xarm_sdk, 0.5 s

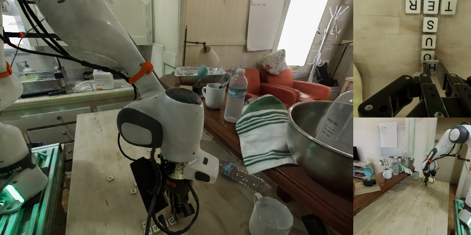R 423 -324 24, -1 -1 -100, -1 100 -1, 17. Camera 283 -593 477, 39 80 -46, 90 -43 3
arm.set_servo_cartesian([422.9, -323.9, 23.9, -179.5, -0.6, -179.2])
arm.set_gripper_position(166)

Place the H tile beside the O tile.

arm.set_servo_cartesian([433.1, -328.8, 15.4, -179.9, -0.2, -179.7])
arm.set_gripper_position(0)
